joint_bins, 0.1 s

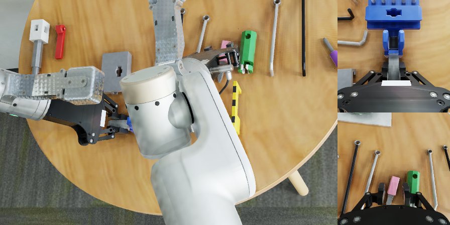R joints 37 -11 -24 -56 23 52 -33, 609 -51 43, 62 -7 -78, 8 -99 15, 27. L joints -66 27 94 -49 -31 3 -55, 500 108 19, 1 -51 -86, -100 -1 0, 14. Camera 309 -208 715, 28 31 -91, 10 -95 -29

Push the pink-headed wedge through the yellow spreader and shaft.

128 129 128 128 128 128 129 102 128 128 128 128 128 128 128 0
